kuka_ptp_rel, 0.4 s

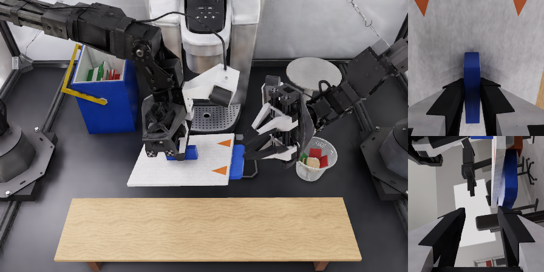R joints 3 -7 57 146 53 -57, -121 -74 227, -50 86 -4, -16 -14 -98, 29. L joints -13 7 3 -6 69 -2, -111 50 207, -15 -18 -97, -98 15 12, 12. Camera -497 0 668, 68 1 -74, 0 -100 -1

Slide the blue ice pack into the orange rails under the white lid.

R: PTP_REL {A1 0.04, A2 0.16, A3 -0.16, A4 0.05, A5 -0.01, A6 -0.03}
R: GRIP(29.8)
L: PTP_REL {A1 0.00, A2 0.00, A3 0.00, A4 -0.01, A5 0.08, A6 0.00}
L: GRIP(0.0)
